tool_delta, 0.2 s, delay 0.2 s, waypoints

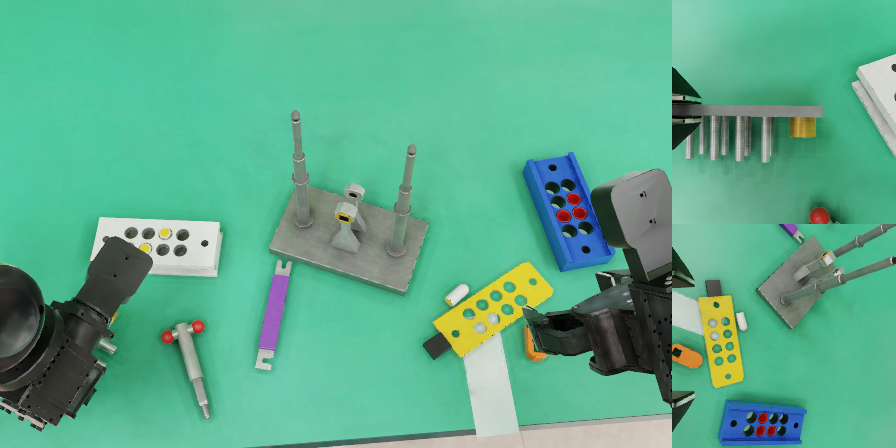R 218 651 264, -24 82 52, 91 0 42, 75. L -302 771 223, -36 91 18, 83 40 -39, 8. Camera 831, 0 88 47, 100 0 0

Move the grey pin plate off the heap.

R500499500500500500499 L500502504500500500516
